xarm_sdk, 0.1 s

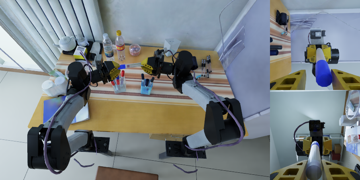R 333 -7 288, 12 99 1, 0 0 -100, 16. L 308 113 283, 47 -88 0, 1 0 100, 31. Camera -91 18 826, 47 1 -88, 5 -100 1
right.set_servo_cartesian([332.8, -7.1, 288.2, -89.7, -0.2, -7.1])
right.set_gripper_position(146)
left.set_servo_cartesian([308.3, 113.2, 283.0, 90.2, 0.6, 28.0])
left.set_gripper_position(282)

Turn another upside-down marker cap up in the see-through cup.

right.set_servo_cartesian([332.9, -7.1, 286.4, -89.9, 0.3, -6.8])
right.set_gripper_position(98)
left.set_servo_cartesian([308.3, 113.2, 283.1, 90.2, 0.7, 28.0])
